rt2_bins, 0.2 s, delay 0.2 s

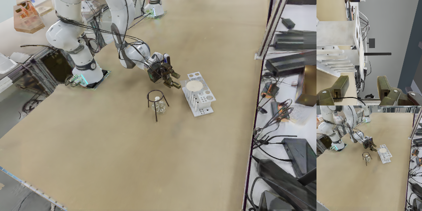R 607 28 107, 92 -39 0, 0 0 100, 50. Camera 858 -601 713, -35 56 -75, 90 41 -12

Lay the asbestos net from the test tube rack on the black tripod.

0 131 126 128 127 128 128 255
